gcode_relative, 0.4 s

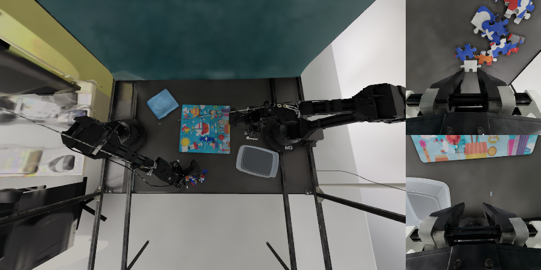R 21 -230 125, 1 -2 -100, 100 -8 1, 34. L -223 132 12, 0 0 -100, -94 -35 0, 24. Camera -156 -10 807, 20 2 -98, 0 -100 -2

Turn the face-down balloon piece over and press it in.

T1 G91 G1 X-0.8 Y6.6 Z0.8 A4.1 B-0.2 C0.5 S35.2
T2 G91 G1 X15.6 Y-7.1 Z37.3 A-4.9 B3.7 C4.8 S16.7
